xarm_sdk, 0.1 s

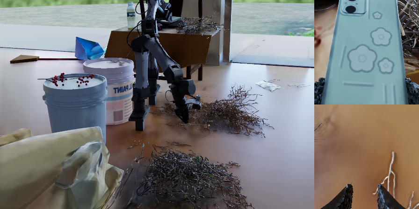R 263 -362 120, 28 6 -96, -2 -100 -7, 29. L 61 514 514, 38 70 -61, 88 -47 1, 78. Camera 388 -2210 820, -14 94 -32, 99 14 -1
right.set_servo_cartesian([263.4, -362.0, 119.6, -176.1, -16.2, -2.5])
right.set_gripper_position(260)
left.set_servo_cartesian([61.5, 514.3, 513.6, 179.0, -52.6, 63.1])
left.set_gripper_position(708)

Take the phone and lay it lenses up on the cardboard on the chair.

right.set_servo_cartesian([254.5, -388.1, 90.4, -179.0, -13.6, -8.1])
right.set_gripper_position(252)
left.set_servo_cartesian([43.8, 557.8, 506.5, 180.3, -53.0, 73.0])
left.set_gripper_position(338)
